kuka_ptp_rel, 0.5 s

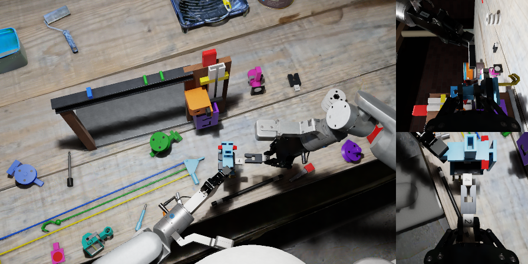R joints 69 83 -70 -117 40 44 60, 350 -235 177, 14 47 -87, 94 -33 -2, 16. L joints -39 41 84 -115 45 11 8, 347 -114 178, 45 -90 1, 2 -1 -100, 16. Camera 119 34 1067, 37 -12 -92, -31 -95 0

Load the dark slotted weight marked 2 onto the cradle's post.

R: PTP_REL {A1 0.38, A2 -2.32, A3 0.34, A4 -0.52, A5 0.68, A6 2.66, A7 -1.43}
R: GRIP(0.0)
L: GRIP(0.0)
